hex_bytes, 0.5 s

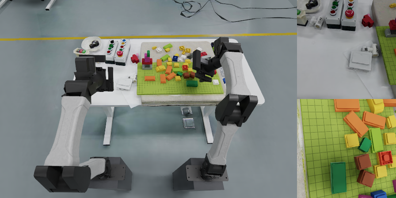R 295 660 551, -40 87 28, 11 -25 96, 61. L -207 580 425, 2 65 76, 100 1 -3, 74. Camera 802, 0 85 52, 100 0 0

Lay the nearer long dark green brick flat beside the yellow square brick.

7E37EB9BE8E87E187A2D1800800800800800800000
